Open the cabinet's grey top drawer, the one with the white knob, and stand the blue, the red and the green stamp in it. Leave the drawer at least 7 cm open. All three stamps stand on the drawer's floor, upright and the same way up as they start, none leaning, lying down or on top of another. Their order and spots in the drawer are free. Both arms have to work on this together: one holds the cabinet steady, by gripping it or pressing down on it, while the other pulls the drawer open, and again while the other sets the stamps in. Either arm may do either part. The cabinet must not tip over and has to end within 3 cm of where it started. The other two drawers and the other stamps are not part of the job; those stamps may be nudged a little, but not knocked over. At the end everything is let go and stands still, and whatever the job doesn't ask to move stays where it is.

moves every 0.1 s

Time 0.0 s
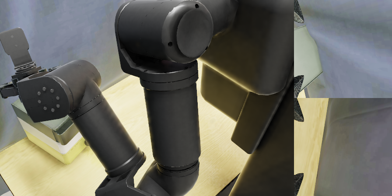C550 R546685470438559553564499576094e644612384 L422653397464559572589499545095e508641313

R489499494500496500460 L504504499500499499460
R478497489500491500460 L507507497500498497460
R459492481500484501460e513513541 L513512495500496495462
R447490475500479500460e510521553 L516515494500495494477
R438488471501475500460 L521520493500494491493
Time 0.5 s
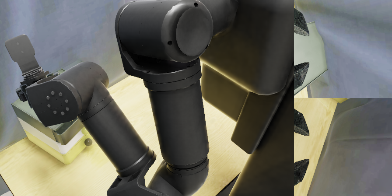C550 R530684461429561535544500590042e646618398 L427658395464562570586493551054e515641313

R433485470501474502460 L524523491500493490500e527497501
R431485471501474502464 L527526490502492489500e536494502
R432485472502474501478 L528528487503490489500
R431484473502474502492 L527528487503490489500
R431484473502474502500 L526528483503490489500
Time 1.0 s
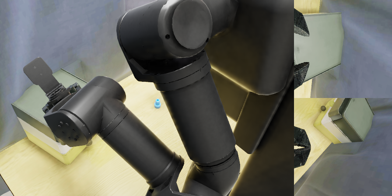C550 R498680443420561498499502600000e629635425 L441670392465564569574474562053e530635309

R431486474502475502500 L523528482503491490500
R431485474502475502500 L523528482503491490500
R432489473502477501500 L522525486504492491500e519470474
R431491473502479501500 L523524488504493492500
R437495475502483501500 L521522489503494493500
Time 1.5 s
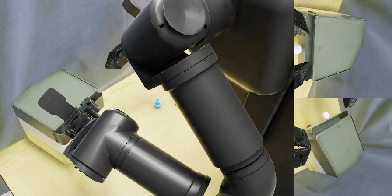C550 R466677427428561466459502591000e595640447 L450680386464563569560459569053e540622297

R441496477502486502500 L519519492504494493500e511478486
R450500479501489501500 L516516493504495495500e507481487
R457502481501491500500 L515516493503496495500
R465502484500493500500e461486507 L514513495503497496500
R471501486500494501500e467486508 L510509496503497497500e501488490
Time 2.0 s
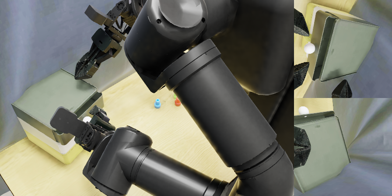C550 R445679417434560454444501583000e571636450 L456686383462560570551450570053e544615294

R479501494502496500500 L510509496502497497500e496487487
R485501494501497500500 L510509496501498497500
R491499495 L507506498
R497500499 L502503499e497497496
L501501500e497497496
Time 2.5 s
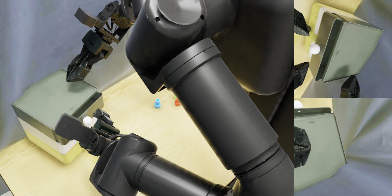C550 R440679415436560453441501581000e565633451 L458688382462560571548447570053e543612290

L502502500
hold
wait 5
R500505500 L498504504
R501509500 L496509509
R502515501 L492513517e478513496
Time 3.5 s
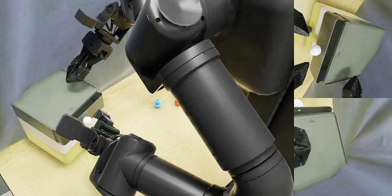C550 R440681415436560453441500580000e565633451 L457692384462560570547448571053e541614291

R502519500e500498505 L491516521e471515496
R502519501e499496507 L492515520
R502515504 L493512518
R501510504 L493507514e479508497
R502508502 L495506511e476503492
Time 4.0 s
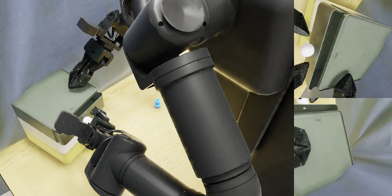C550 R440687415436560452441500580000e565632452 L454698391462560570547447571053e531620290

R501505501 L498503506
R501503501e499497504 L500501503
R501502500e499497505
R501501502 L499499501
R501501502 L499499502
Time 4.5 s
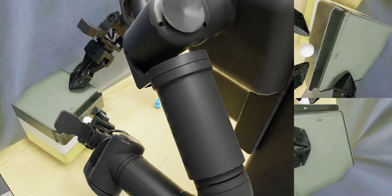C550 R440688415436560452441500580000e565632453 L454699392462560570548448571053e528620289

R500501502 L499499502
hold
hold
hold
R501503501
R500504501
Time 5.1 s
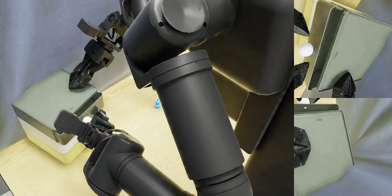C550 R440688415436560452441500580000e565632453 L453699393462560570548447570053e528620289

R501504500
R501504500
R501504500
R502504500
R502504500
R502504500
R502504500
R501503500
R501503500
R502503500
R502503500
R502503500
R502503500
R502503500 L500500500500500501460
R502503500 L500500500500500501460
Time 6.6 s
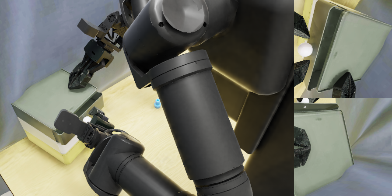C550 R440688415435560452441500581000e565632453 L453699393462560570548448571037e528620289

R502503500 L501500500500500500469
R502503500 L501500500500500500485
R502503500 L501500500500500500485
R502503500 L501500500500500500485
R502504500 L509500494
R502504501 L517500489
R502504501 L525500483e506475483
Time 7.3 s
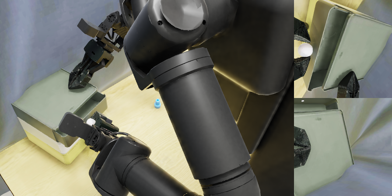C550 R440688415435559452441500581000e565632454 L457699390461560570548448571028e531616287

R502504501 L530500480e505470480
R502504501e498494508 L533500478
R502504501e497493509 L533500478
R503504502 L529500481
R503504502 L525500483e498477488
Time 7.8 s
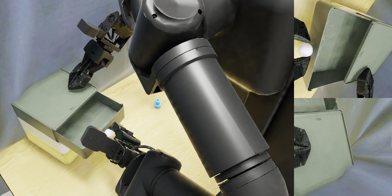C550 R440688415435559452440500580000e564630455 L472699380461560570548448571028e536604281

R501502501 L518500487e490482487
R501501500 L514500491
L507500495
Re497495506 L503500498
Re498495506
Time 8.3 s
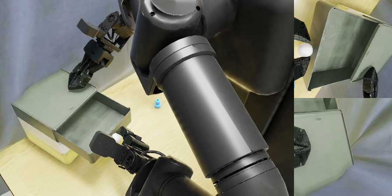C550 R440688415435560453441500581000e564630456 L477699377462560570548448571028e535599279

hold
hold
hold
R500501500 L500499500500501500515
L500499500500501500515
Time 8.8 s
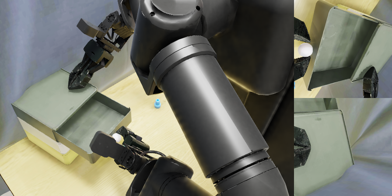C550 R440688415436560452441500581000e563629457 L477699377462560571548448570033e534599278

L500499499500500500513
L499500499500500500506e487498494
Re497495506 L502495493e487490491
Re497494507 L508492488
L518481478498500500500
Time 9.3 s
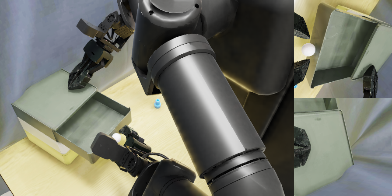C550 R440688415436560452441500580000e563628458 L479695374462560571549448570042e533595276

L525473471497501501500
L543486489491505503500
L555501511485509506500
L548514539489515506500e495524503
Re497494506 L534525552492521506500e480550505
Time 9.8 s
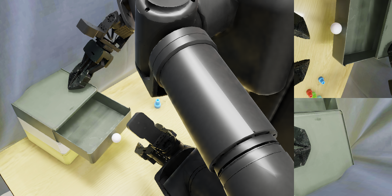C550 R440688415436560452441500581000e563628458 L500696377469570564567468567042e535589276

Re497493507 L518530561495525508500
L511531563497525508500
L507531562498525509500
L506531562499524509500
L506528557500521509500
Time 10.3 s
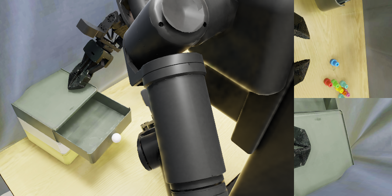C550 R440688415436560452441500580000e562626460 L508714405488572568593484533042e521620288

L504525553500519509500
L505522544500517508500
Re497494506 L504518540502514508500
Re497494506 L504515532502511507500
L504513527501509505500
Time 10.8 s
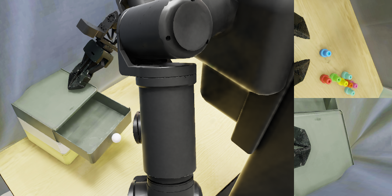C550 R439688415436560452441500580000e562625461 L510724424496571570600497508042e511636303

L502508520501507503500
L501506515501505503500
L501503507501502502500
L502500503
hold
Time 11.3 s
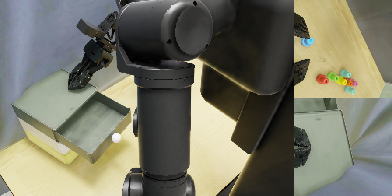C550 R440688415436560452441500580000e562625461 L511726429498571571600500503042e509639308

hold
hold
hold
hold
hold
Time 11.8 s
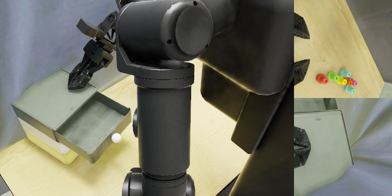C550 R439688415436560452441500580000e562625461 L511726429498571571600500503042e509638307

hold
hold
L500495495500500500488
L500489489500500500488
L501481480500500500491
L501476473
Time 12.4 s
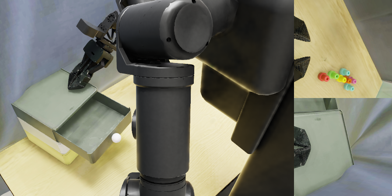C550 R440688415436560452441500580000e562625461 L511721424498570571600501502032e508635302

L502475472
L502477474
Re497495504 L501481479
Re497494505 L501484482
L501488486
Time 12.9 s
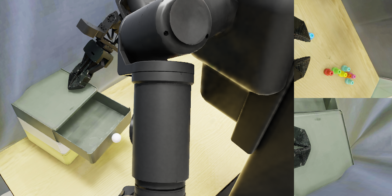C550 R439688415436560452441500581000e561624462 L511710413498570571600500502031e506627291

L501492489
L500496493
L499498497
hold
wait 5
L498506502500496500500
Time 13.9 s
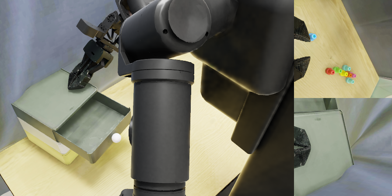C550 R440688415436560452441500580000e561624463 L511709411497570571600500503031e507625290

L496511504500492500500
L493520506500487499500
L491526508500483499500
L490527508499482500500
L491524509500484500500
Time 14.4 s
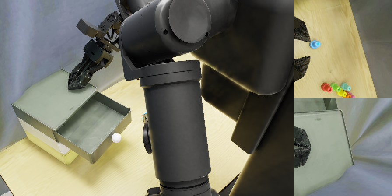C550 R440688415436560452441500580000e561624463 L507720414479571568596500529031e519629296

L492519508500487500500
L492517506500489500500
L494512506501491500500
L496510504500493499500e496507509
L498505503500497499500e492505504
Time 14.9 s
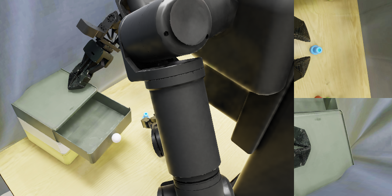C550 R440688415436560452441500580000e561624463 L504726416469571563589500545031e525633303

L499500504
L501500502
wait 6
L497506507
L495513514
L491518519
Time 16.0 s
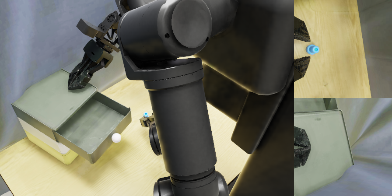C550 R440688415436560452441500580000e561624463 L502730420469571564590500544031e523636306

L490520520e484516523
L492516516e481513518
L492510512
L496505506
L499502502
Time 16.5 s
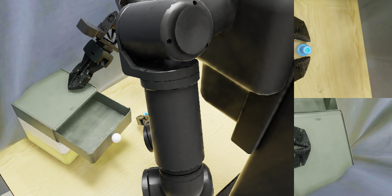C550 R440688415436560452441500580000e561624463 L499736425469570564590500544031e518640313

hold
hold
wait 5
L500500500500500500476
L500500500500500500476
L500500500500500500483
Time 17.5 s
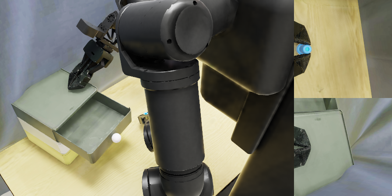C550 R440688415436560452441500580000e561624463 L499736426469570564590500544018e518640313

L500500500500500500491
L500500500500500500491
L500500500500500500491
R501502501 L501491498
R502504501 L502483496
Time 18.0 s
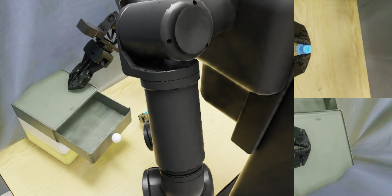C550 R440688415436560452441500580000e561624463 L500734426469570564590499544018e517640312

R502504501 L506470495500505501490
R501504501 L511462494499510501490e480489475
R501504501 L516468500500519500490e467492480
R502504501 L519479505501526500490
R502503501 L504471503500524501490
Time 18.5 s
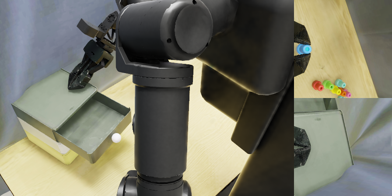C550 R439688415435559452440500580000e561624463 L508720425490571569599498516018e506636303

R501503501e498496504 L492457501500520502490
R501504501e497495504 L477444497502509502490
R502504501 L465441491502499502490
R502503501 L461442485501492501490
R502504501 L459444482500489501490e511484479
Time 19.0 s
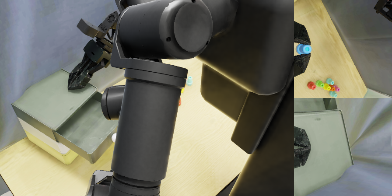C550 R439688415435559452441500580000e561623464 L495694421493571570599499510018e495628295

R502504501 L455450477500487501490e521486480
R502503501 L452454475500484501490
R502503501 L447470467499480501490
R502504501 L444481463500477501490
R502504501 L451506465499480501490
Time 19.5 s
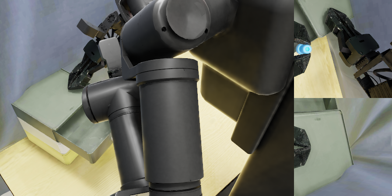C550 R439688415435559452441500580000e561623464 L470677407472570565591499540018e508623288

R502503501 L459521472499483501490
R502503501 L477535484499490500490
R502504501 L489539495499496500490
R502504501e497495504 L499536501
R502503501e497495504 L498528503
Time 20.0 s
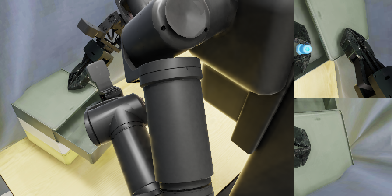C550 R439688415435559452441500581000e561622464 L461693403463570561586500552018e513623288

R501502501 L499519502
R501501500 L500515500
L500507500
L499502500
L499500500
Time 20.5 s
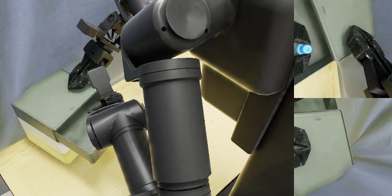C550 R439688415435560452441500580000e560622465 L461698403464571561586500552018e513624289

hold
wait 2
R501502501 L500500500500500500514
R502504501 L500500500500500500514
R502504501 L500499499500500500511
R501504501 L500499499500500500505
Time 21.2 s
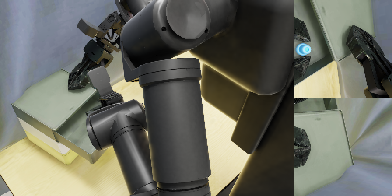C550 R439688415435559452441500580000e560622465 L461698403464571561586500552030e513624289

R501504501 L501491497
R502504501 L502482495
R502504501 L510466494500502500500
R501503501 L518454493500503500500
R501503501 L538467509500510501500
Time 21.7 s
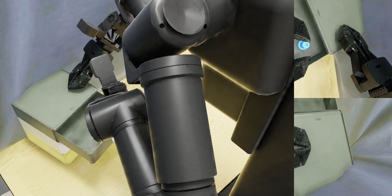C550 R439688415435559452440500580000e560621465 L467684402466570562588500547030e512620286

R502504501 L555487524500516501500
R502504501 L564511532500521499500
R501503501e497495503 L560522535501523499500
R501504501e497495503 L554536533500524500500
R502504501 L550542533500524500500
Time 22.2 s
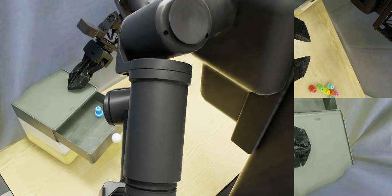C550 R439688415435559452441500580000e560621465 L496693417492571570599500511030e499625291

R502504501 L547546530500522500500
R502504501 L545546529500520500500
R502504501 L542543526500515500500e501524534
R502504501 L539538525500511500500e510522532
R502504501 L537533519500508500500
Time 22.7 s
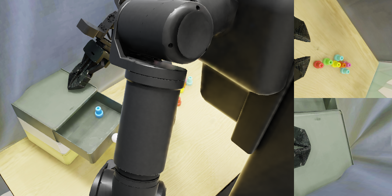C550 R439688415435559452440500580000e560620465 L518715429512571570598500483030e496637307

R502503501 L531529517500506500500
R502504501 L526524513500504499500
R502504501 L521519512500503500500
R501502501 L515514508
R501501500 L512509507
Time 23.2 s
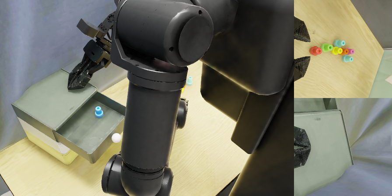C550 R439688415435559452441500580000e560620465 L529726435517571568597500477030e500642316

L505505504
L501501502
L499499502
L499499502
L499499502
L499499502
hold
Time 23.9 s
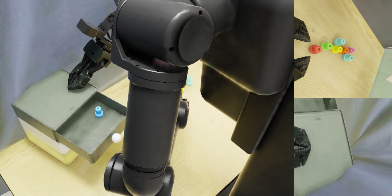C550 R439688415435559452441500580000e560620465 L530726435516571569597500477030e501643317

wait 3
L502507507
L505514514
L507518519
L506520520
L504517516
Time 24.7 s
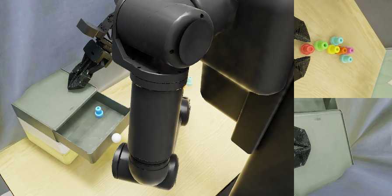C550 R439688415435559452441500580000e560620465 L532734443516571569597500477031e504645325

L503513511
L502507505
L502502501
hold
L502500499
L502500499
L502500499
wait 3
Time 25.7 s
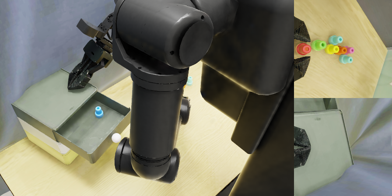C550 R439688415435559452441500580000e560620465 L532736445516571569597500477031e504646329

L500500500500501500477
L500500500500501500477
L499500500500500500483
L499500500500500500491
L499500500500500500491
L499500500500500500491
R501502501 L499492498
